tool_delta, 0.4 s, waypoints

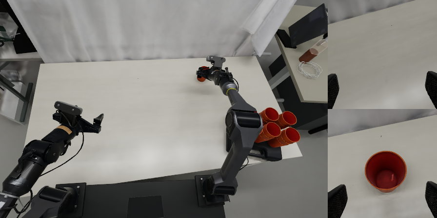R 328 740 595, 3 72 70, 100 1 -5, 89. L -219 624 270, 22 58 78, 96 0 -27, 98. Camera 865, 10 90 43, 99 -11 0

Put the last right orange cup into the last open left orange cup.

R501501572500501500501 L500500500500500500501
